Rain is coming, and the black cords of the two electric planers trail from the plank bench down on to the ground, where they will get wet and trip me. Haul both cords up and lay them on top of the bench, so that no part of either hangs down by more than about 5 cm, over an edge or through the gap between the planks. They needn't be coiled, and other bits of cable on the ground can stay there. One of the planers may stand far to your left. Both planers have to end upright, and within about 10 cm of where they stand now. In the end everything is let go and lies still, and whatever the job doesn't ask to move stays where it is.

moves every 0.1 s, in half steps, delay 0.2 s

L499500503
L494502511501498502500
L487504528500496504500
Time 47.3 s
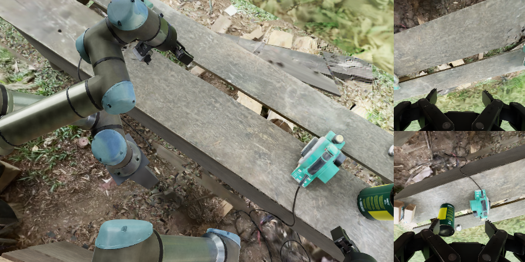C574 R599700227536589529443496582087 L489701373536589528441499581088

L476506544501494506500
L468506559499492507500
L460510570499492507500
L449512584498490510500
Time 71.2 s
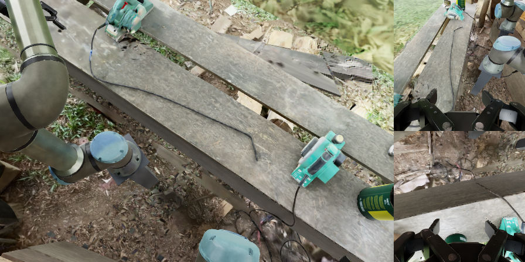C574 R627774202511593534428483568087 L381719393556579475460500409088

R416720475516480515500
R404690492517482512500
R397658506516484510500
R402626517514488507500
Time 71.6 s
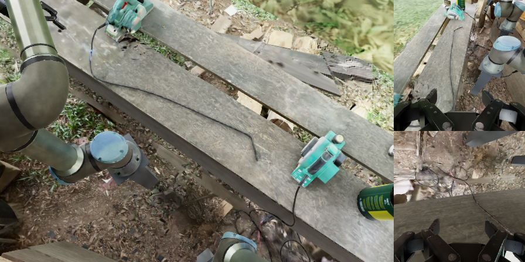C574 R614815196497590543423470556087 L381719393556579475460500409088

R415594522513490505500
R436564519512492503500
R459536512508494503500
R483514506
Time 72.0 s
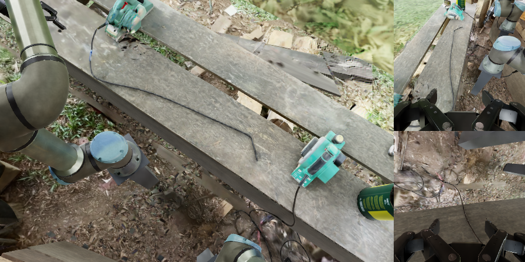C574 R598835199490586551420463547087 L381719393556579475460500409088

R495502503
hold
hold
hold
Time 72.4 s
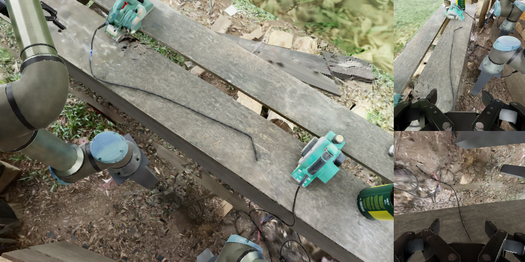C574 R596837200489585552420462546087 L381719393556579475460500409088

hold
R503504501
R511516504504498498500
R519536509509496496500
R528556513514494493500
R533576520516494492500
R535594528520492491500
R530610537522492490500
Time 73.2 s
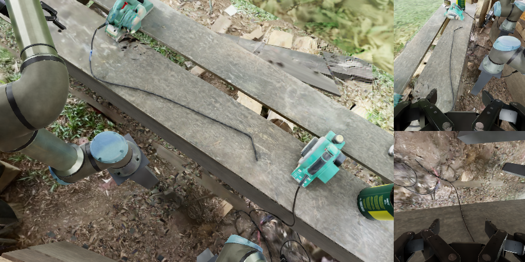C574 R600845202490581557417461540087 L381719393556579475460500409088

R523624544525492488500
R512636554525492488500
R497644565527492487500
R483646572525494486500
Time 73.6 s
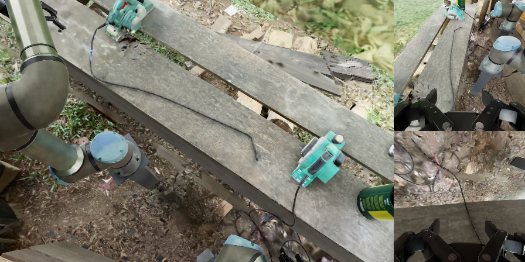C574 R605867209493572569412462530087 L381719393556579475460500409088

R468644579525496486500
R454636581525496486500
R444626584523496487500
R438610580518498487500
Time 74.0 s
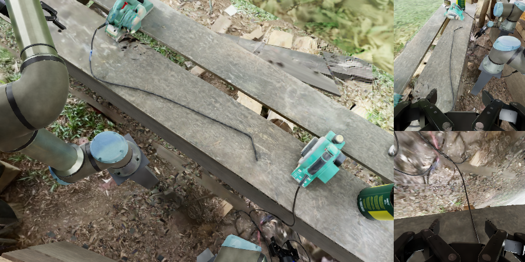C574 R600894223496561579408466521087 L381719393556579475460500409088

R440594574516500488500
R443574562514500491500
R454554548510500493500
R470532530505500497500
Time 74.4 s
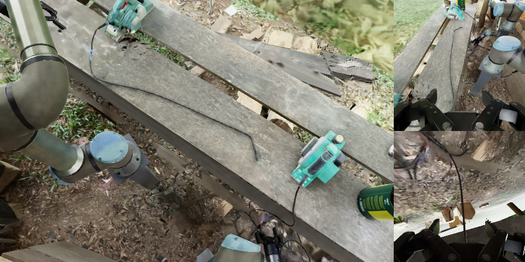C574 R589912237499552586406471517087 L381719393556579475460500409088

R487514515
R497504504
hold
hold
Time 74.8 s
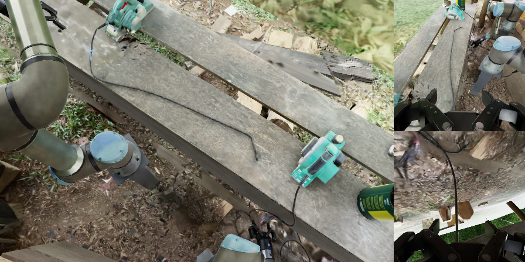C574 R585916241500550587406472516087 L381719393556579475460500409088

hold
R504508509
R513526532497500499500
R520544561
R519548584
R510538588503500501500
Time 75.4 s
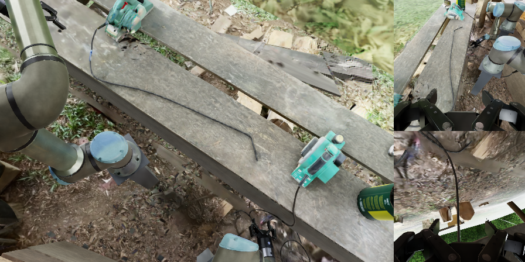C574 R588920245500551586405472517087 L381719393556579475460500409088

R502524565
R497510532
R499502507
hold
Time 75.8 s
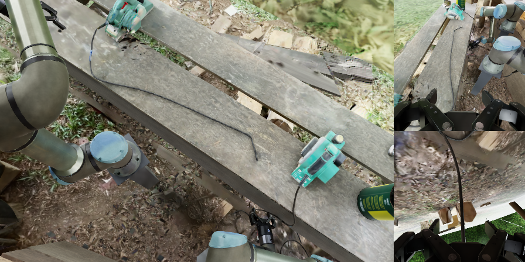C574 R589925258500550587405472516087 L381719393556579475460500409088

hold
hold
R498498501502500499460
R498496501502500499460
R500496500500500500460
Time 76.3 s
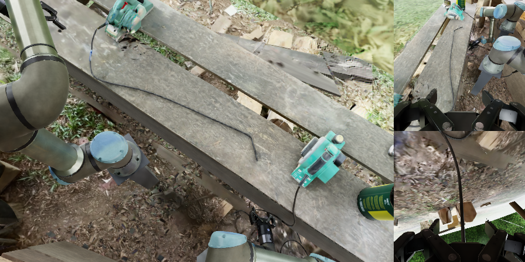C574 R589925258500550587405472516086 L381719393556579475460500409088

R498498501500500500460
R502500499500500500460
R502500499500500500460
R502500499500500500467
